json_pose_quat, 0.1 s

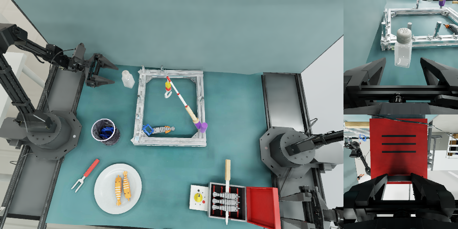R -207 -364 149, 3 96 -27, -100 3 0, 44. L 282 274 69, -4 -97 -24, -100 4 2, 66. Camera -175 -21 802, 36 2 -93, 7 -100 1
{"right": {"position": [-0.207, -0.364, 0.149], "rotation": [0.435, -0.556, 0.571, 0.419], "gripper": 0.044}, "left": {"position": [0.282, 0.274, 0.069], "rotation": [0.448, 0.551, -0.564, 0.421], "gripper": 0.066}}

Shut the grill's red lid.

{"right": {"position": [-0.205, -0.359, 0.153], "rotation": [0.442, -0.554, 0.569, 0.417], "gripper": 0.033}}
